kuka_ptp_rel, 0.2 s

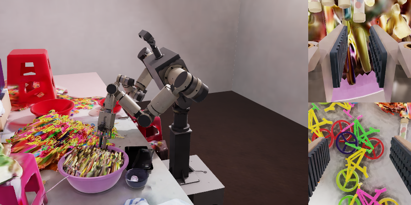R joints 161 -107 37 90 11 -99 -149, 558 -113 79, 44 26 -86, 51 -86 0, 50. L joints -155 -109 115 -92 23 124 -60, 636 387 137, 26 25 -93, 69 -73 0, 18. Base. Camera 784 1813 898, -28 -90 -34, -95 30 0

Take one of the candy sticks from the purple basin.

R: GRIP(48.9)
L: PTP_REL {A1 0.17, A2 1.77, A3 2.01, A4 -0.49, A5 -2.81, A6 0.23, A7 -2.47}
L: GRIP(17.1)
